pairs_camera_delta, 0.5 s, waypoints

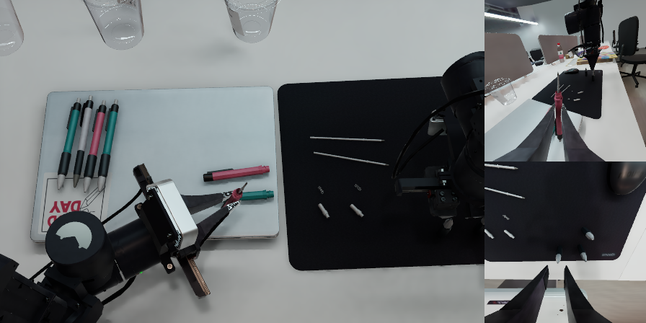R 259 60 820, 3 45 89, 100 -2 -2, 24. L -18 48 806, 88 -42 23, 47 85 -23, 10. Camera 849, -2 -44 -90

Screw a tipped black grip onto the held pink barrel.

R: position x=+1 y=+23 z=+45 rotation rx=-0.1 ry=+0.0 rz=+0.2 grip=+1 | L: position x=+0 y=+0 z=+0 rotation rx=+0.0 ry=-0.1 rz=-0.1 grip=-10
